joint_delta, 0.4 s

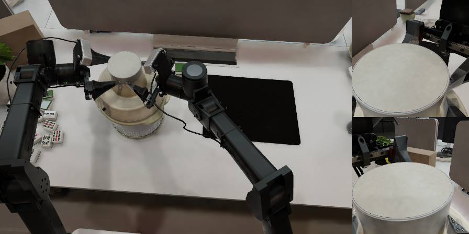R joints 35 134 123 6 -36 -3, 492 158 290, 32 94 -9, 95 -32 -1, 80. L joints 10 116 111 -45 72 50, 490 227 296, 34 -91 -24, -93 -36 0, 81. Camera 62 18 901, 44 3 -90, 8 -100 1

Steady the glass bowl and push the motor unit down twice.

R502493499488507499508 L500505513462494523507
